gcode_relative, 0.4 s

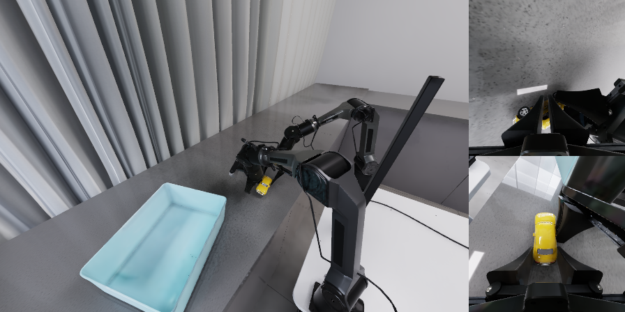R 330 30 24, 12 67 -73, 95 14 29, 42. L 354 70 35, 2 -48 -88, 7 -87 48, 7. Camera 105 584 533, 49 -67 -55, -81 -59 0

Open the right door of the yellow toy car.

T1 G91 G1 X1.4 Y-0.1 Z1.4 A0.1 B-0.3 C-0.1 S37.5
T2 G91 G1 X-1.0 Y-1.0 Z-0.3 A0.0 B0.0 C0.0 S4.1
